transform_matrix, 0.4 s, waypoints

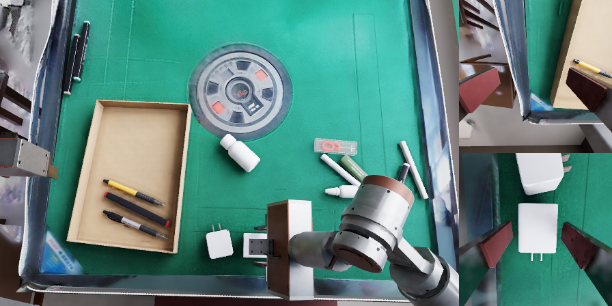R 339 -19 35, 0 34 -94, 100 0 0, 61. L 467 424 111, 0 1 -100, 0 -100 -1, 84. Camera 350 26 763, 24 3 -97, 2 -100 -2
right matrix: 0.003 1.000 -0.001 0.339 0.942 -0.003 0.336 -0.019 0.336 -0.002 -0.942 0.035; gripper: 0.061
left matrix: 1.000 -0.005 -0.002 0.467 -0.005 -1.000 0.007 0.424 -0.002 -0.007 -1.000 0.111; gripper: 0.084

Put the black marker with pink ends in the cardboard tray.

right matrix: -0.225 0.963 -0.150 0.374 0.882 0.266 0.389 -0.097 0.414 -0.045 -0.909 0.061; gripper: 0.058
left matrix: 1.000 -0.005 -0.001 0.467 -0.005 -1.000 0.007 0.424 -0.001 -0.007 -1.000 0.111
